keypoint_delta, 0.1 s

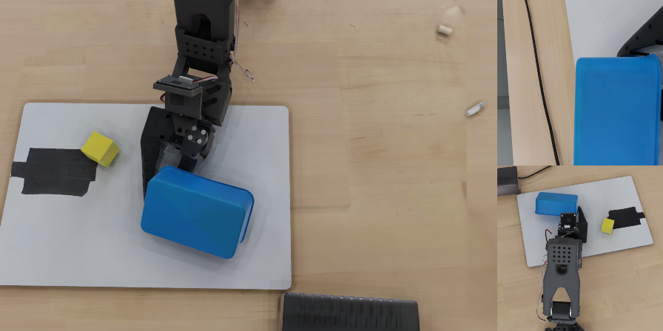R -81 419 99, -28 19 -94, -96 -1 28, 6. Camera 446, 0 95 31, 100 0 0

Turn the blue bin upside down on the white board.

R503495510507516502496516505
